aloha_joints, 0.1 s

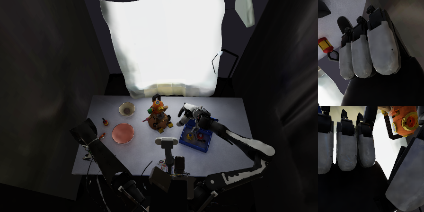R joints -7 -52 45 130 38 -147, 408 -80 191, -8 84 -53, -94 11 32, 60, tips 31 117 77, 34 32 83, 22 77 10, 38 76 -3, 52 74 -17. L joints 94 -53 50 -87 -76 59, 303 473 36, 48 -22 -85, 62 77 15, 66, tips 30 -114 77, 31 -22 80, 21 -71 12, 36 -70 -1, 51 -70 -13. Camera -127 9 1200, 53 3 -85, 4 -100 -2
[1.636, -0.917, 0.864, -1.511, -1.324, 1.031, 0.70, 0.030, -0.114, 0.077, 0.031, -0.022, 0.080, 0.021, -0.071, 0.012, 0.036, -0.070, -0.001, 0.051, -0.070, -0.013, -0.119, -0.916, 0.784, 2.262, 0.666, -2.571, 0.63, 0.031, 0.117, 0.077, 0.034, 0.032, 0.083, 0.022, 0.077, 0.010, 0.038, 0.076, -0.003, 0.052, 0.074, -0.017]

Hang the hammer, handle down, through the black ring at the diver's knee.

[1.711, -0.902, 0.926, -1.476, -1.179, 0.829, 0.76, 0.030, -0.114, 0.077, 0.031, -0.023, 0.080, 0.021, -0.071, 0.012, 0.036, -0.070, -0.001, 0.051, -0.070, -0.013, -0.119, -0.916, 0.784, 2.262, 0.666, -2.571, 0.70, 0.031, 0.116, 0.077, 0.034, 0.032, 0.083, 0.022, 0.077, 0.010, 0.038, 0.076, -0.003, 0.052, 0.074, -0.017]
